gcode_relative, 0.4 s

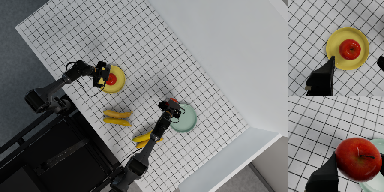R 536 -118 71, 53 20 -83, 34 -94 -1, 80. L 321 261 131, 22 -26 -94, -77 -64 0, 99. Camera 403 -13 1368, 2 3 -100, 79 -62 0

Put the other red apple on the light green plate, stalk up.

T1 G91 G1 X1.3 Y-46.6 Z3.5 A-0.1 B0.0 C0.2 S62.0
T2 G91 G1 X0.0 Y0.0 Z0.0 A0.0 B0.0 C0.0 S99.8
